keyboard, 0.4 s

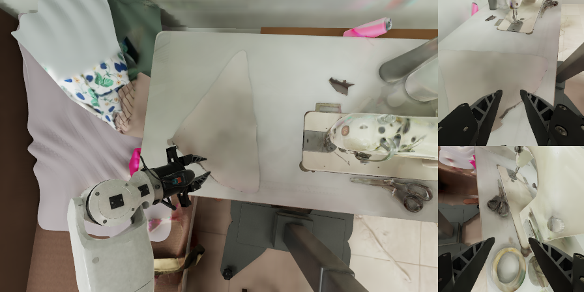R 641 499 -139, -48 70 52, 32 -42 85, 65. L -89 528 -9, 59 78 22, 25 8 -96, 34. Camera 599, -9 99 9, 100 9 0

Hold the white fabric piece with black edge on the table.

R> a53 f5 w18 i4 q19 l12 x8 L> a19 f2 w10 k1 e18 j10 x2
